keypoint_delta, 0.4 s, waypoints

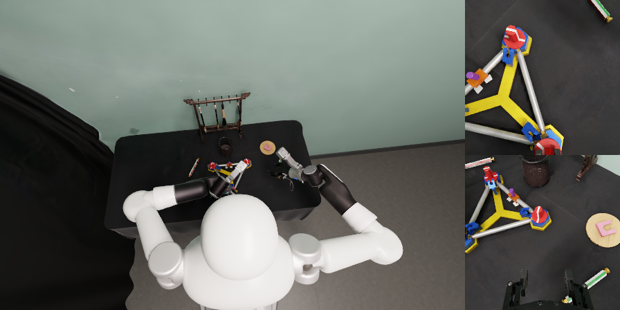R 197 1113 457, -56 70 44, 67 7 74, 51. L -27 1179 361, 21 95 24, 76 0 -64, 18. Camera 1267, -2 90 44, 100 2 0

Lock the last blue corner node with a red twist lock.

R507500497505507504510497512 L507511504477505501503505478
